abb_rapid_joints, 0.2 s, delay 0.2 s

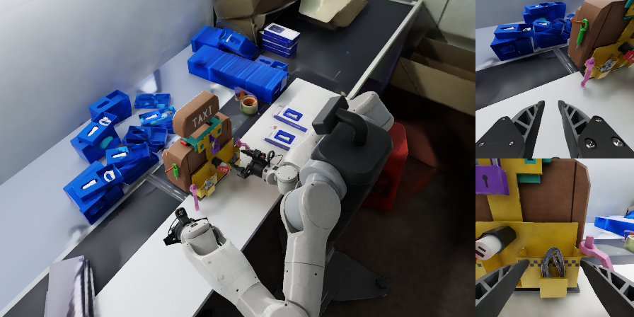R joints 131 55 166 -105 45 -23 -88, 417 -83 78, 98 -6 -17, -6 -100 -1, 82. L joints -33 28 45 -127 -60 40 -12, 368 325 165, 65 -29 -71, -42 -91 -1, 22. Camera -124 705 1227, 36 -53 -77, -83 -56 0
T_ROB_R: MoveAbsJ [131.1,55.0,166.4,-105.4,44.8,-22.6,-88.2], vmax, fine, tool0;
T_ROB_R: g_MoveTo 81.8;
T_ROB_L: MoveAbsJ [-33.1,27.8,45.1,-126.6,-59.6,40.2,-11.6], vmax, fine, tool0;
T_ROB_L: g_MoveTo 22.0;

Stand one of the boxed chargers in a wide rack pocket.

T_ROB_R: MoveAbsJ [124.9,53.2,169.7,-109.5,39.1,-19.0,-89.4], vmax, fine, tool0;
T_ROB_R: g_MoveTo 82.0;
T_ROB_L: g_MoveTo 22.5;
